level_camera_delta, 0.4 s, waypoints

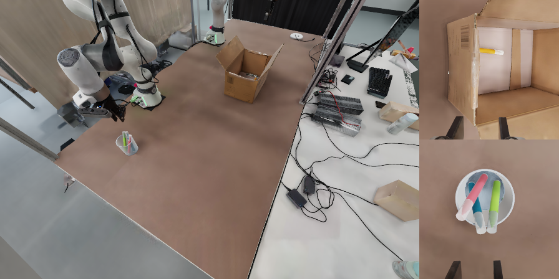R -467 626 574, -3 99 12, -100 -4 7, 33. L 389 464 1357, -25 85 -47, -40 -53 -75, 34. Camera 849, -1 82 58, 100 1 0

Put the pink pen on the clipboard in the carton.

R535563444564502532500 L500500500500500500501
